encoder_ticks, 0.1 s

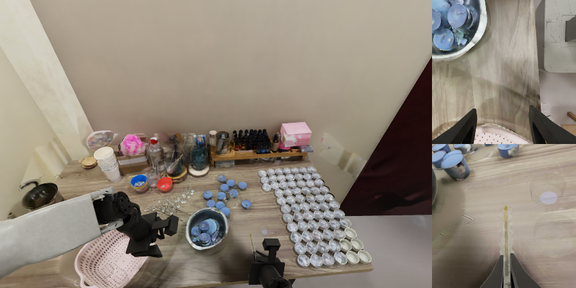R joints 23 -4 18 111 -17 -28 -14, 458 -60 12, 82 19 -54, 8 -97 -22, 6. L joints 63 71 -90 -114 21 32 50, 439 234 126, -1 -35 -94, -100 0 1, 50. Torso joints -310. Base. Camera 156 58 748, 76 1 -64, 0 -100 -2
2305,2001,2249,3307,1853,1732,1889,6,2766,2860,1021,747,2291,2408,2614,50,-310,0,0,2048

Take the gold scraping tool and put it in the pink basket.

2305,2001,2249,3315,1853,1725,1887,0,2766,2860,1021,747,2291,2408,2614,51,-310,0,0,2048
